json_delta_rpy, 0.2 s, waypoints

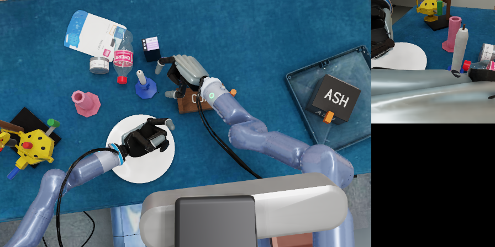R 519 46 130, -32 84 -45, 94 34 -3, 58, tips -36 74 134, -34 151 133, -28 83 92, -42 84 79, -72 97 92. L 371 49 183, 5 -74 67, 59 -51 -62, 33, tips 17 80 124, 15 135 127, 15 85 84, 29 85 71, 58 99 87. Camera 239 3 1121, 16 -1 -99, -6 -100 0

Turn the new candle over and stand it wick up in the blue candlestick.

{"right": {"position": {"x": -19.2, "y": -15.1, "z": 1.0}, "rotation": {"roll": 0.0, "pitch": -0.4, "yaw": -0.5}, "grip": 0.82, "thumb": {"thumb_x": -0.7, "thumb_y": -3.2, "thumb_z": 1.0}, "index": {"index_x": -0.4, "index_y": 4.9, "index_z": -0.3}, "little": {"little_x": -0.1, "little_y": 0.1, "little_z": 0.1}}, "left": {"position": {"x": -0.2, "y": 0.0, "z": -0.1}, "grip": 0.43, "index": {"index_x": -0.1, "index_y": -0.5, "index_z": -0.1}, "little": {"little_x": -0.1, "little_y": -0.1, "little_z": -0.1}}}
